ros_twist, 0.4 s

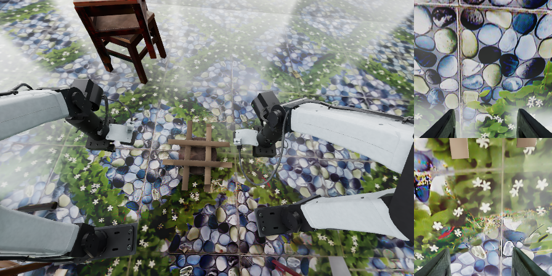R 237 -233 178, 0 0 -100, 99 -17 0, 50. L 303 277 180, 0 0 -100, -100 7 0, 49. Camera 55 0 724, 40 -9 -91, -11 -99 5

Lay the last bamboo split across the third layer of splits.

right_twist: {linear: {x: 0.000, y: 0.004, z: 0.001}, angular: {x: 0.00, y: 0.00, z: 0.01}}
right_gripper: {position: 0.050}
left_twist: {linear: {x: 0.000, y: 0.000, z: 0.000}, angular: {x: 0.00, y: 0.00, z: 0.00}}
left_gripper: {position: 0.050}
